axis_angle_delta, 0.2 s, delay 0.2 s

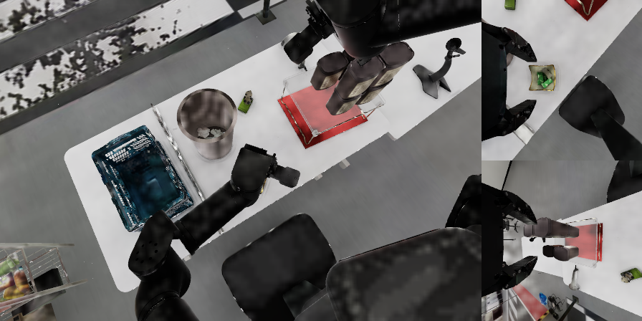R 460 -404 402, -6 -57 -82, 99 -11 1, 81. L 362 -37 70, 0 2 -100, -61 79 1, 96. Camera 208 104 956, 25 -16 -95, -54 -84 0

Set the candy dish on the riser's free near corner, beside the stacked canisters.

right position: -0.6 4.0 -3.4; rotation: 0.04 0.43 0.90 6.0; gripper: 8.1
left position: 0.8 3.1 3.8; rotation: -0.72 0.60 -0.35 0.9; gripper: 9.7
